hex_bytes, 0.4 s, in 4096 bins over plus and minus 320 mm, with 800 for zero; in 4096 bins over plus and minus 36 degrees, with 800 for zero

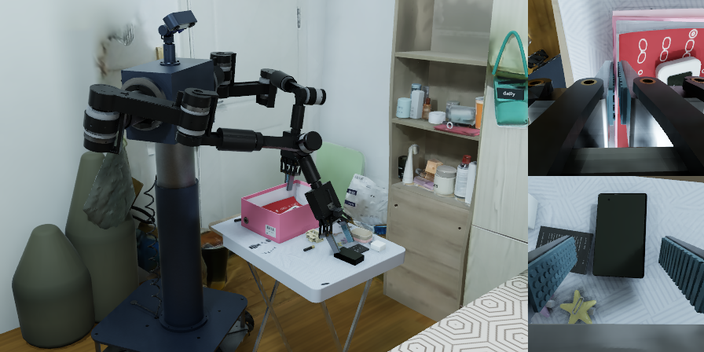R 254 829 1622, 42 87 -26, -66 9 -74, 70. L 93 776 2012, -12 99 -11, 67 0 -74, 3. Camera 869, 0 34 94, 100 0 0

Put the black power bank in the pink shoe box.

7CF80D85A8008008002E4800800800800800800FFF
